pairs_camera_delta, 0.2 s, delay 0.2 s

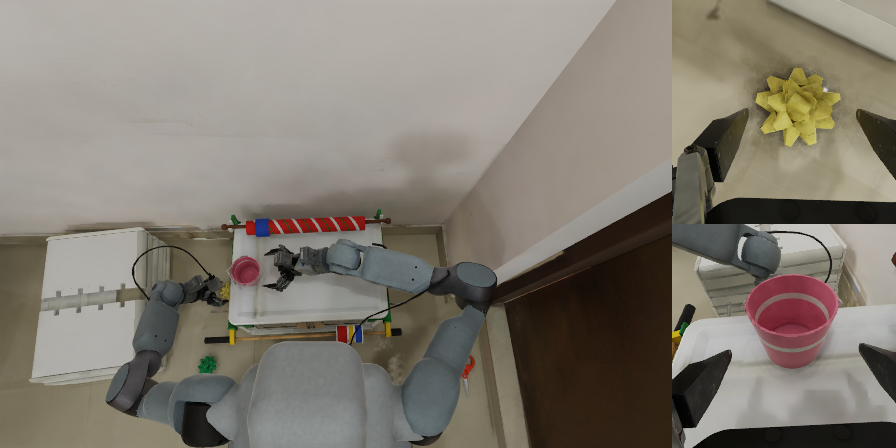R -232 149 1207, -86 18 48, 1 -93 36, 101. L -446 273 1528, 40 13 91, 49 81 -33, 83. Camera 1568, 2 -37 -93

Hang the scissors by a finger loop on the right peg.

R: position x=+0 y=+0 z=+0 rotation rx=+0.0 ry=+0.1 rz=+0.1 grip=+1 | L: position x=+3 y=+0 z=+14 rotation rx=+0.2 ry=-0.2 rz=+0.1 grip=+1
